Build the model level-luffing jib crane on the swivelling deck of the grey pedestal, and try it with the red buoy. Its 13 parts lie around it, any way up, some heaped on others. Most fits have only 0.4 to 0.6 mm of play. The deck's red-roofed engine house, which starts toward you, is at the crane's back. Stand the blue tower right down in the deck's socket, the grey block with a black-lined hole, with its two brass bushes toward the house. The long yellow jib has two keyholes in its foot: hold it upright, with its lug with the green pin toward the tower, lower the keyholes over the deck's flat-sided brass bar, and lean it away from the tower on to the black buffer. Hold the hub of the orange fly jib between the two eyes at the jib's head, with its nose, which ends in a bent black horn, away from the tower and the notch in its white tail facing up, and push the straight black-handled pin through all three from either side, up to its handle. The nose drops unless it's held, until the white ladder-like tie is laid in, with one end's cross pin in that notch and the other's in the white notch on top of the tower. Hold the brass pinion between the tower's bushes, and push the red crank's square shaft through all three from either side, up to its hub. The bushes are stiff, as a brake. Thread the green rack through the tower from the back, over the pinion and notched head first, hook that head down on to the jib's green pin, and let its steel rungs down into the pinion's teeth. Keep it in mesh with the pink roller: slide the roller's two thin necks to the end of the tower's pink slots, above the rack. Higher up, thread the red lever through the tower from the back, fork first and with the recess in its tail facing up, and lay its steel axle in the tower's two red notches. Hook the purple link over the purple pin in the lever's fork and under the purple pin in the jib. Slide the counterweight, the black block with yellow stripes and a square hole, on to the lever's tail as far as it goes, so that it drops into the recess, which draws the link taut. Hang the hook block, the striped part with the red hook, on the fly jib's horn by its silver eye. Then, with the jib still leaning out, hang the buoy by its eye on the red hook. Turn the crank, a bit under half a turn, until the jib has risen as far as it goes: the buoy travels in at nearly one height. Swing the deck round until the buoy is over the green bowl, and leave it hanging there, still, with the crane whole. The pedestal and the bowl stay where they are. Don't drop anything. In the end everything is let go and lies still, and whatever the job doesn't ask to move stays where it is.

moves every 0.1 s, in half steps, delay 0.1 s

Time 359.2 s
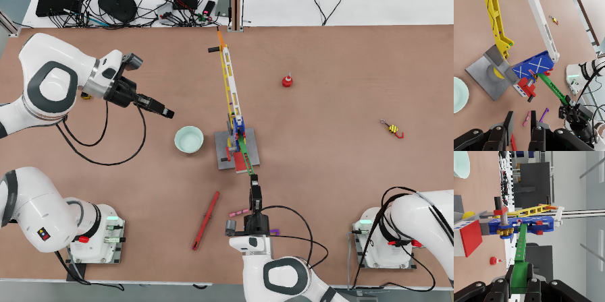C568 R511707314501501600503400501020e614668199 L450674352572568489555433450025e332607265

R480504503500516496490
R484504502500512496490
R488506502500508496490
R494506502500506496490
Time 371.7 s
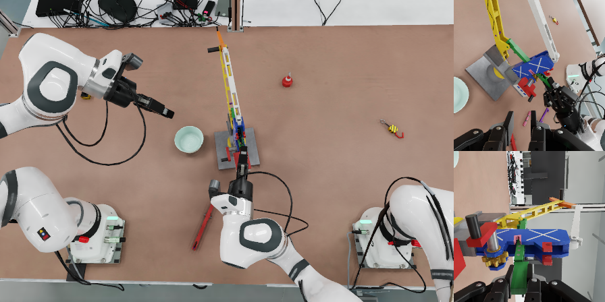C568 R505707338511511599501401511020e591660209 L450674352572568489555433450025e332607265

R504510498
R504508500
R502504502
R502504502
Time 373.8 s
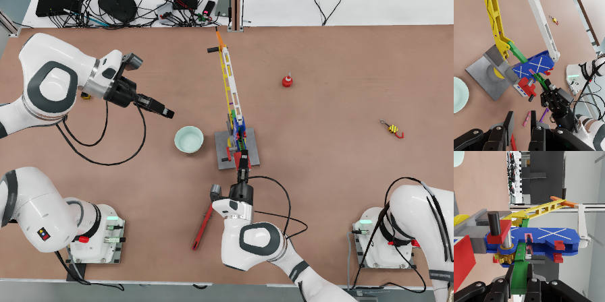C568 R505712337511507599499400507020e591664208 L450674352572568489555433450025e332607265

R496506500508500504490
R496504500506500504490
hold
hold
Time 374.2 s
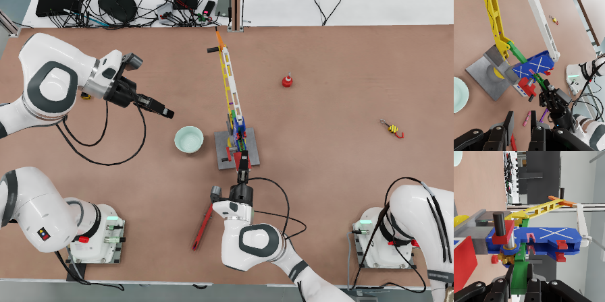C568 R505713337511504599500400504020e590667208 L450674352572568489555433450025e332607265

R496498500
R496496500
R496496500
R496496500
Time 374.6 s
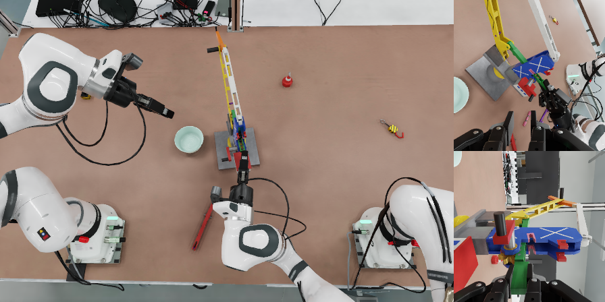C568 R505713337511504599500400504020e590668208 L450674352572568489555433450025e332607265

R496496500
R496496500
R496496500
R498498500
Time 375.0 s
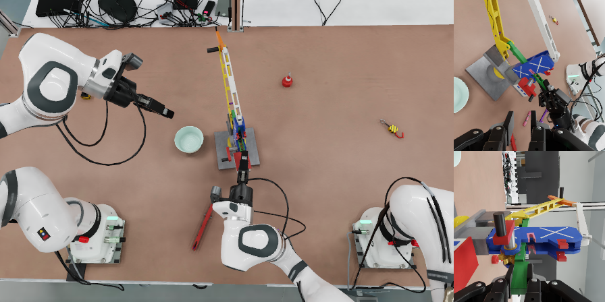C568 R505713337512503599501400503020e590668208 L450674352572568489555433450025e332607265

R500500500
R500500500500500500514
R500500498500500500512
R500500498500500500512
R498500498500500500505
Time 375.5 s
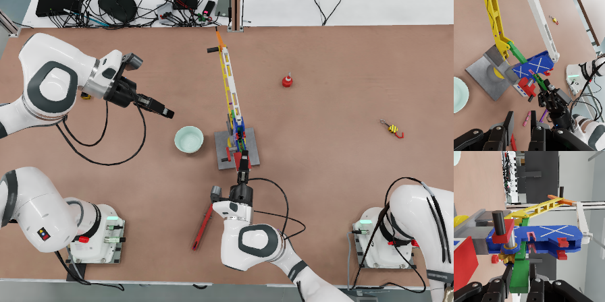C568 R506714337513503599501400503029e590668208 L450674352572568489555433450025e332607265

R496498494
R494496492
R494496492
R494496492
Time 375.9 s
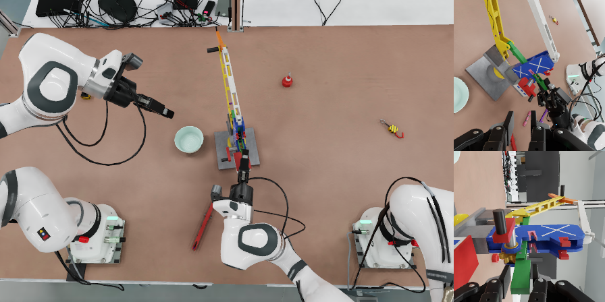C568 R506714337513504599501400503032e590668208 L450674352572568489555433450025e332607265

R498496494
R500496496
R502496498
R502496498
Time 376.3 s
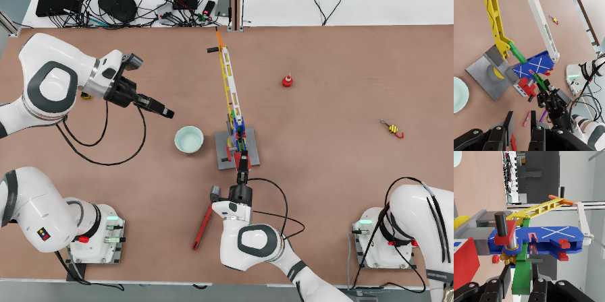C568 R505714337512504599501400504032e590668208 L450674352572568489555433450025e332607265

R502496500
R502496500
R502496502
R502496502
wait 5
R502500500
R502500498
R500500488
R497500480
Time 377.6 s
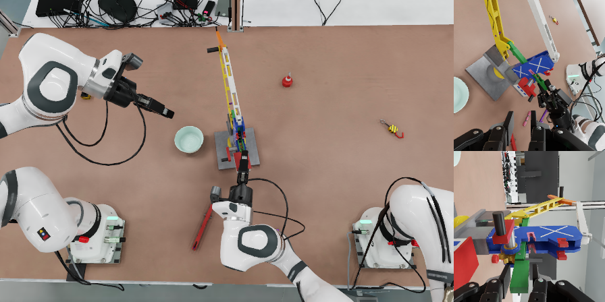C568 R505714336512503599501400503032e590668208 L450674352572568489555433450025e332607265

R493496460
R488494444498498502500
R476478427496496510500
R465462415493496518500
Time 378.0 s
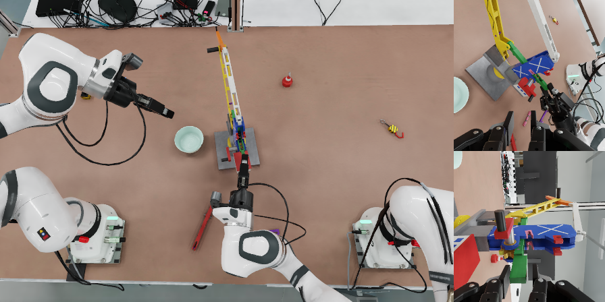C568 R505712332511502599501400502032e593668206 L450674352572568489555433450025e332607265

R453434407485494530500
R443414406477492541500
R443392404469490551500
R447380404462488559500
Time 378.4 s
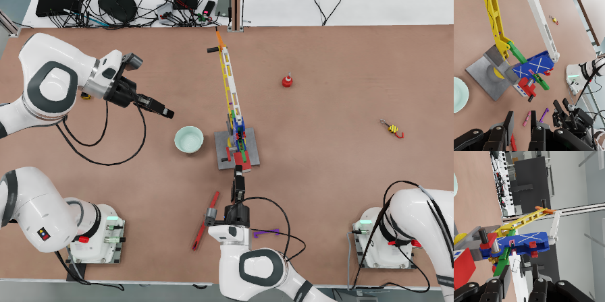C568 R498700318504504600516401503032e601665203 L450674352572568489555433450025e332607265

R457370409454490563500
R461366413448488566500
R470362427440490568500
R476360437436490568500
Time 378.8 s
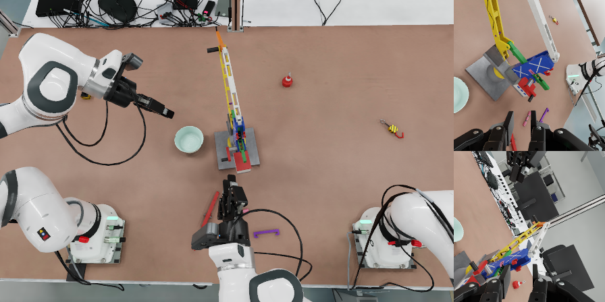C568 R492675303492517598546413519032e612655202 L450674352572568489555433450025e332607265

R483366454430494570500
R485372468426494570500
R486392486420500568500
R486406498416502565500
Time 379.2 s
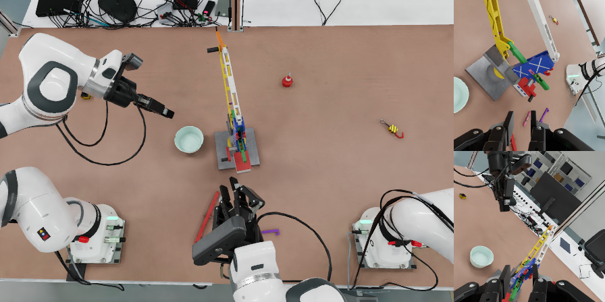C568 R492650293477538590572445542032e624641206 L450674352572568489555433450025e332607265

R482434513412508559500
R479452523410514555500
R471482529405520547500
R467504533403524541500
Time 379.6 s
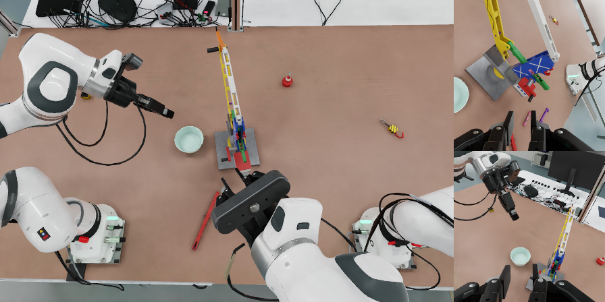C568 R494635293463559572585491552032e630628214 L450674352572568489555433450025e332607265

R461534533401530531505
R455554533401534525505
R447584528400542515505
R441602528402546507500
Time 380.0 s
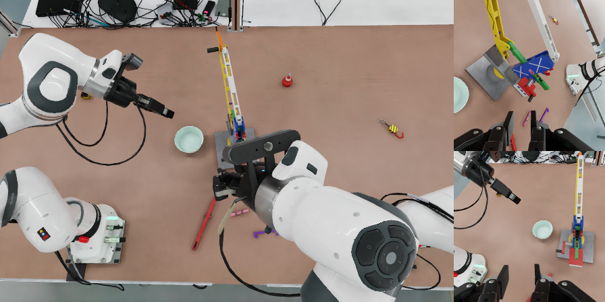C568 R491639297458578547590528534036e628618224 L450674352572568489555433450025e332607265

R435626520406552497500
R430644512410556491500
R434660498417560482500
R440666488423562478500
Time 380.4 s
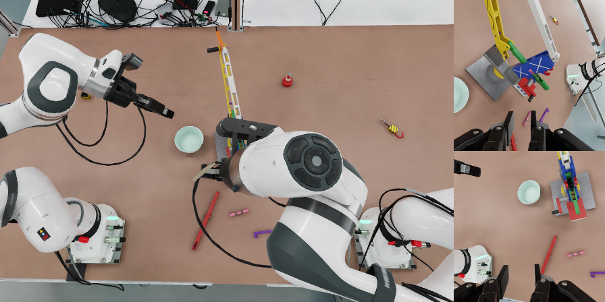C568 R486660299468592521594534495037e617610236 L450674352572568489555433450025e332607265

R449668475435564474500
R457662469441564472500e387494605
R469656465453566469500e384520565
R475650465463566467500
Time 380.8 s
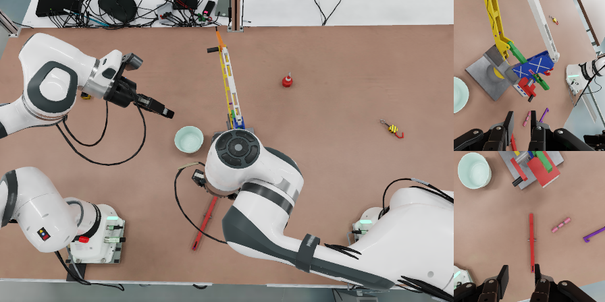C568 R482692296487599502589513457037e601608247 L450674352572568489555433450025e332607265

R485646470477568467500
R491646478491570464500
R496646492507568464500
R496644498517566463500
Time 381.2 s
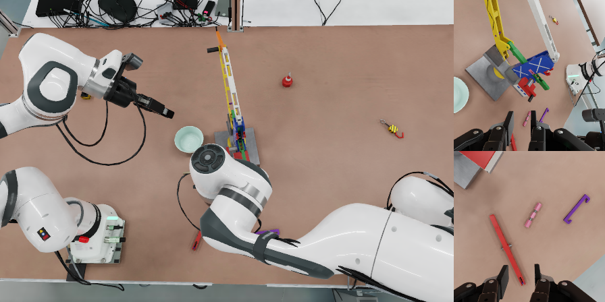C568 R485718290505599490569490429037e587615248 L450674352572568489555433450025e332607265

R492624504525562469500
R488604508529558475500
R482580511528550483500e445604454
R478562509524542489500e457590463
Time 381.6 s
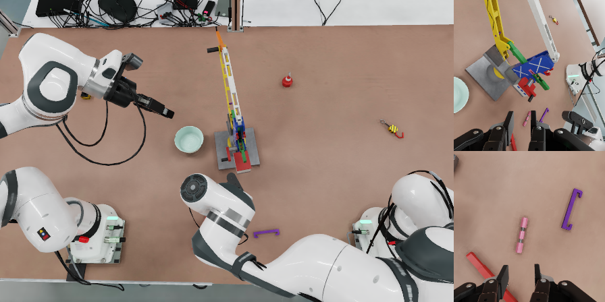C568 R490741290521598500541491409037e576630239 L450674352572568489555433450025e332607265

R476546509516530496500
R478536505510520500500
R476518499504512502500
R474504493498508504500
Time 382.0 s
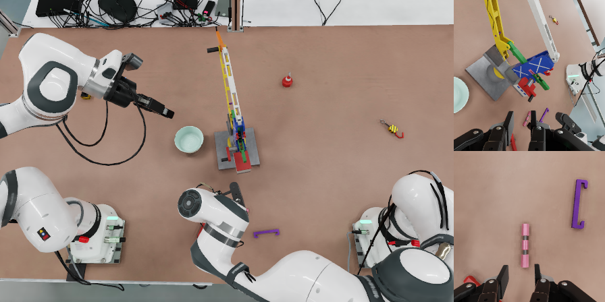C568 R492751293527596508527501404037e572641233 L450674352572568489555433450025e332607265

R468490489496504506500
R464484487494502508500
R464482487494502508500
R464482487494502508500
R466482487494502508500
R466482489494502508500
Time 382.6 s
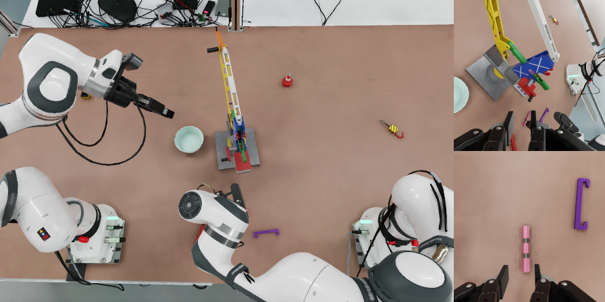C568 R492753293528596509526502403037e572643232 L450674352572568489555433450025e332607265

R470482491494502506500
R478486497496502504500
R488490500
R498494500
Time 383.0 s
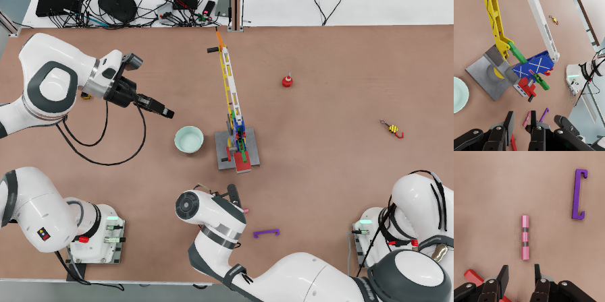C568 R488752292525597508526502403037e571643233 L450674352572568489555433450025e332607265

R504498496
R506498492
R508498490
R506498492
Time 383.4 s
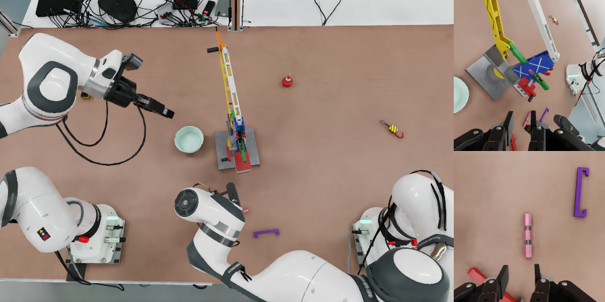C568 R487751293524597508525501403037e571643233 L450674352572568489555433450025e332607265

R504498492
R504498494
R502500494
R502500496
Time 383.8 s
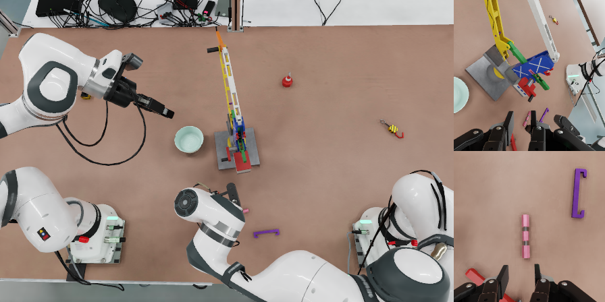C568 R488751292525597507525500403037e571643233 L450674352572568489555433450025e332607265

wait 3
R502500504
R502500504
R502500504
R502500504
R504504504
R506506504
R512518506
R516528506
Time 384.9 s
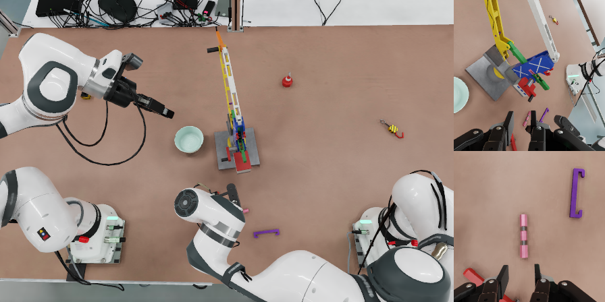C568 R488751291525597506525500403037e571643234 L450674352572568489555433450025e332607265

R516540508
R512546510
R504538510
R500536512
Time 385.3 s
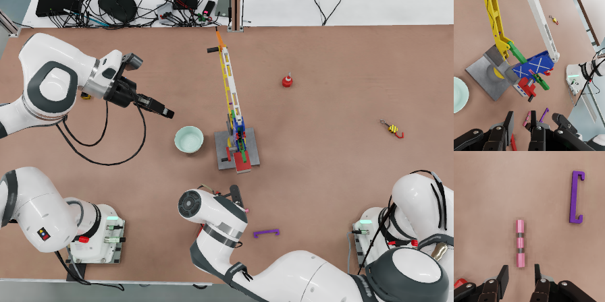C568 R491755291527596506524499403037e571643233 L450674352572568489555433450025e332607265

R498534514
R496534514502496504500
R494530516502496504500
R494530516502496504500
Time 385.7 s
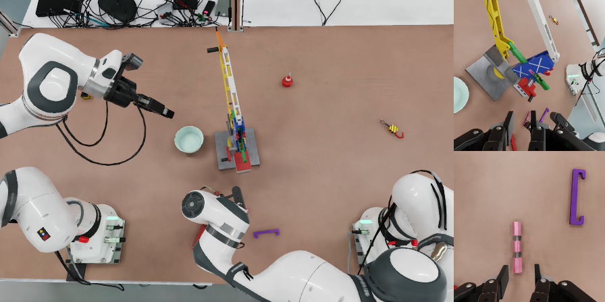C568 R493759290527596505523498403037e571644233 L450674352572568489555433450025e332607265

R493530518502496504500
R493528518504496504500
R493530520504494504500
R493530520504494504500
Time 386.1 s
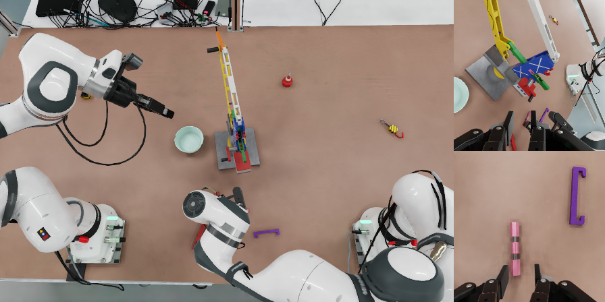C568 R493760290527596504523498403037e570644233 L450674352572568489555433450025e332607265

R493528520504494504500
R493524522504494504500
R491522522504494504500
R491520522504494504500
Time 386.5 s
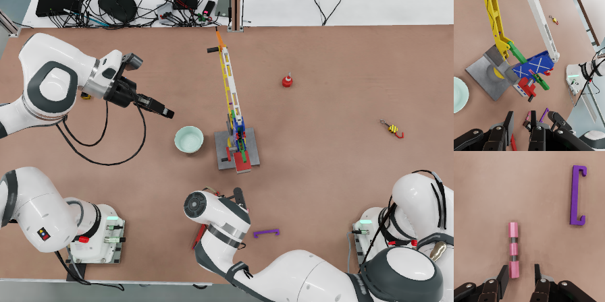C568 R494762290527596504523498403037e570644233 L450674352572568489555433450025e332607265

R491520522504494504500
R491520522506494504500
R493518520506494502463
R494512514504496502463
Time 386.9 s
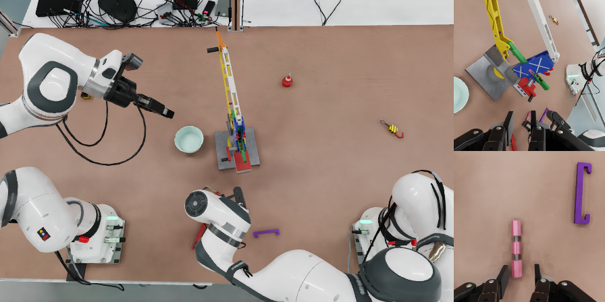C568 R493763291525597504524498403036e570645233 L450674352572568489555433450025e332607265

R496506508504496500464
R496498502502498500480
R496496500502500500487
R496496500502500500487
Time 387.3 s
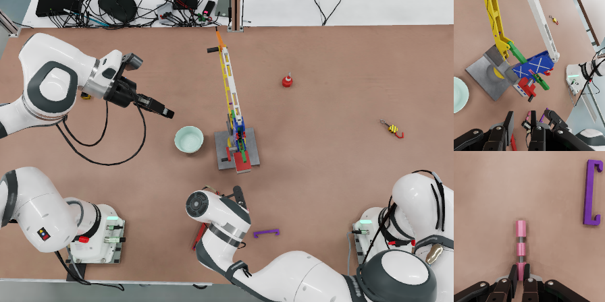C568 R493765293525597506525500403013e569647232 L450674352572568489555433450025e332607265

R496496498502500500487
R496496498
R498496498
R500496498
hold
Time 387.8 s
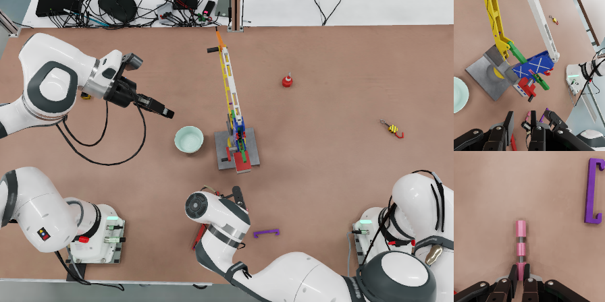C568 R492764293525597507526501403013e569648232 L450674352572568489555433450025e332607265

hold
R504500498
R504500498
R504500498
R504500498
R504500498
R504500498
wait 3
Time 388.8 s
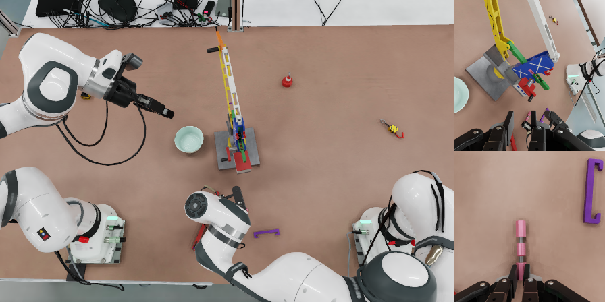C568 R492764293525597507525501403013e570647232 L450674352572568489555433450025e332607265

hold
R500498500
R500496500
R500484500
R500472500
R500442500
R498418498
R496388494
R494366492498496500490
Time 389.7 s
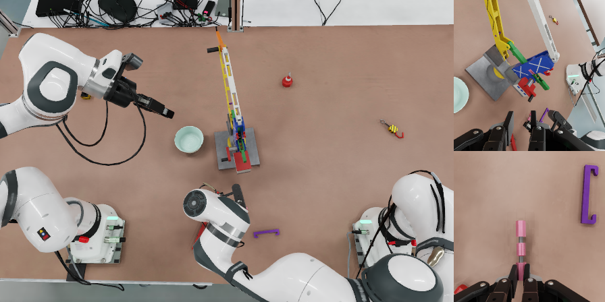C568 R491758294525597508525502403013e571646231 L450674352572568489555433450025e332607265

R494340492498492500490
R496324494498492500490
R506312502502486498490e552416514
R516308512506482498490e558420510
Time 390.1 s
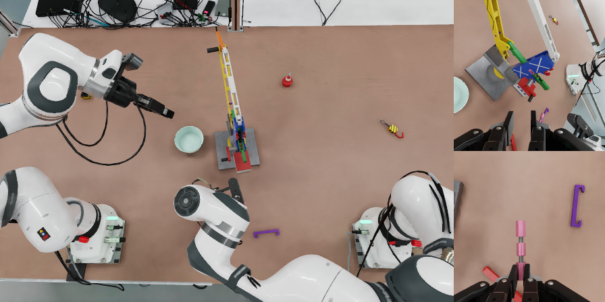C568 R489736294524597511528504404013e576639230 L450674352572568489555433450025e332607265

R533310525516474498490
R545314539522464495490
R559322548526458493490
R572330556526454491490
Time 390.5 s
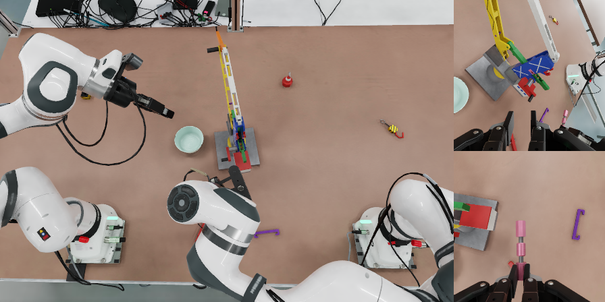C568 R492705297522595524538514409013e585631229 L450674352572568489555433450025e332607265

R584342568528450487490
R592352577528448483490
R599362587527444477490
R599368595529442473490
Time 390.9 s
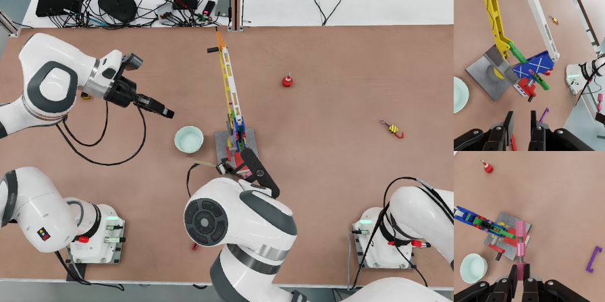C568 R502676304518588544559527423013e599625224 L450674352572568489555433450025e332607265

R595382609531436465490e587482481
R594392617533432459490e583490482
R586414624535428449490
R580430624536426443490
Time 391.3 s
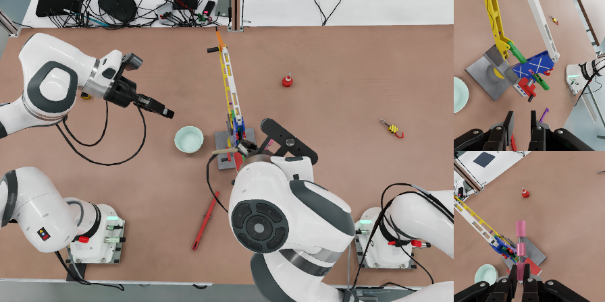C568 R515654316513578561582526449013e613622222 L450674352572568489555433450025e332607265

R565456616536426437490
R553478608536424433490
R535504597536424429490
R521524587534424427490
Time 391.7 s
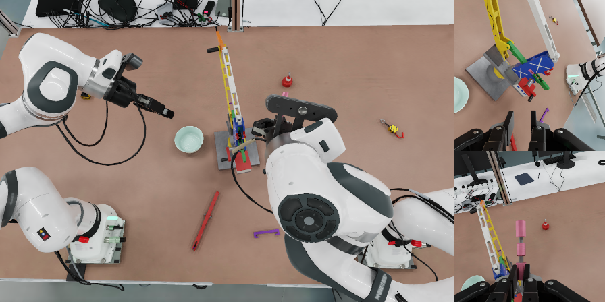C568 R524644331507565575599507486013e623620221 L450674352572568489555433450025e332607265

R504546572532426425490
R494562560530426423490
R481582545528426421490
R471596531526424421490
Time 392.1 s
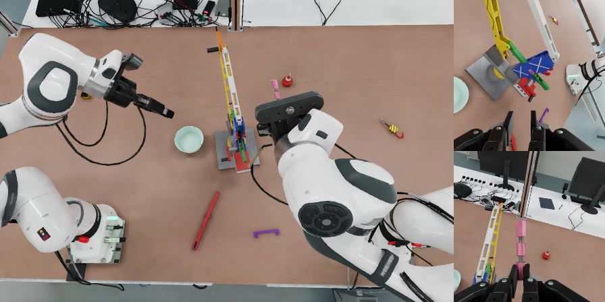C568 R524646341498553585595474519013e629619222 L450674352572568489555433450025e332607265

R460616515524424421490
R452632503522422421490
R448652488520422419490
R445666476518422419490
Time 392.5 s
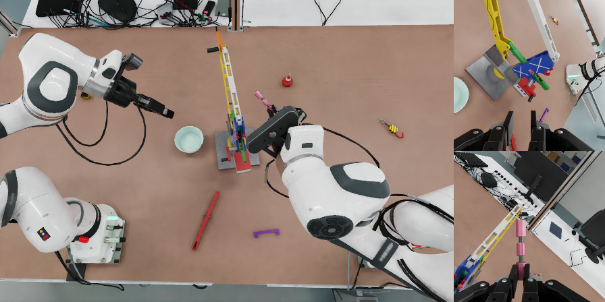C568 R520656343484543589569440541013e631619222 L450674352572568489555433450025e332607265

R449678467516424423490
R455684465514428426490
R465680473512436434490
R473674481508446442490
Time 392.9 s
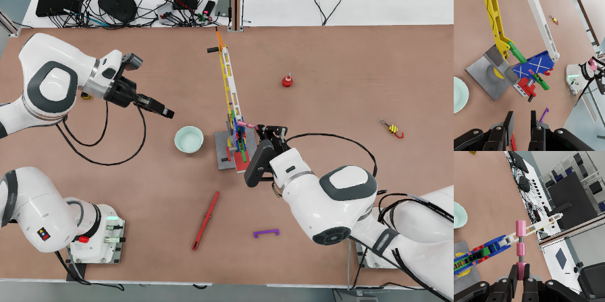C568 R514676339469541586529418550013e627618223 L450674352572568489555433450025e332607265

R482656491505456452490
R490638498503464460490
R496612508503472468490
R501592518505478476490
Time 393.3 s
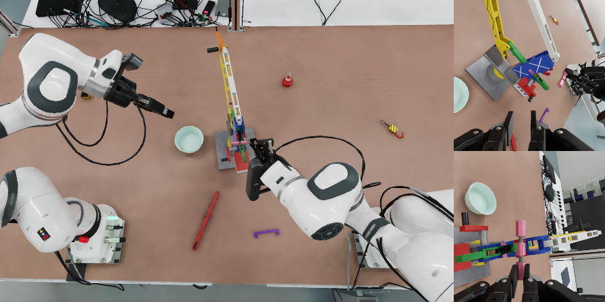C568 R510695338461546580504414551013e615621222 L450674352572568489555433450025e332607265

R501570522505484482490
R501558522506488486490
R500546514506492488490
R500538504504492490490
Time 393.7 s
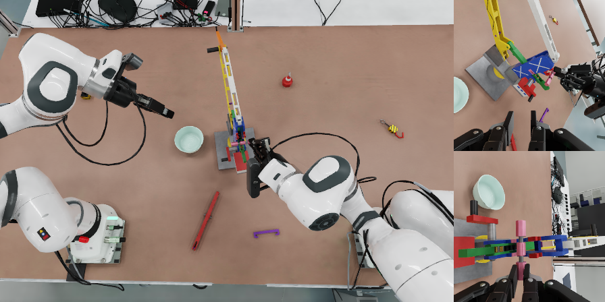C568 R510702342460547579496413550013e605627220 L450674352572568489555433450025e332607265

R500534496502492492490
R500534490498492494490
R502534490498494494490
R502536492498494494490
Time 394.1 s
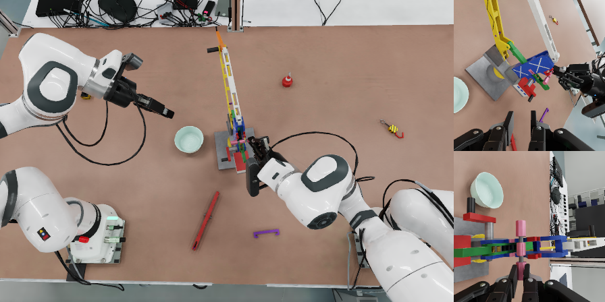C568 R510702343460546580495412548013e602630219 L450674352572568489555433450025e332607265

R502536492498494494490
R504530494498494494490
R504518498
R504508500
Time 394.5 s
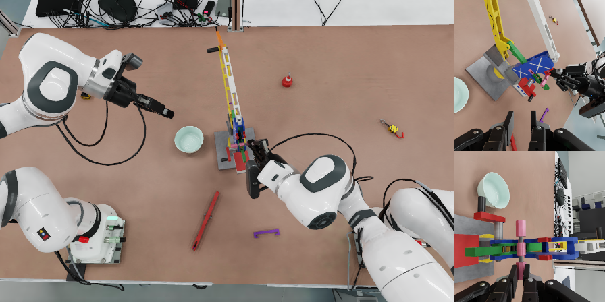C568 R510706342459548578492413549013e600631218 L450674352572568489555433450025e332607265

hold
hold
hold
hold
